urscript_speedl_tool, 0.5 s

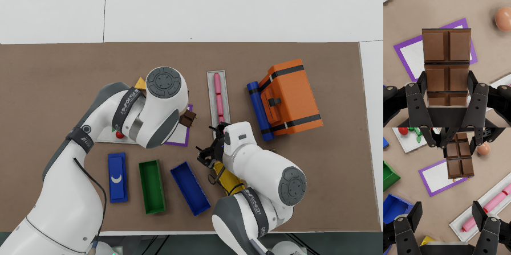R 37 683 50, -44 84 32, 55 -3 83, 75. L -57 738 144, 1 100 1, 46 -1 89, 58. Camera 870, -1 99 12, 100 1 0

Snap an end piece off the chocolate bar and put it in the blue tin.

speedl(in_tool([0.033, 0.046, 0.036, 0.06, 0.06, -0.12]), a=5) # right
rq_move(33) # right
speedl(in_tool([0.001, 0.001, 0.001, 0.00, -0.01, 0.01]), a=5) # left
rq_move(203) # left
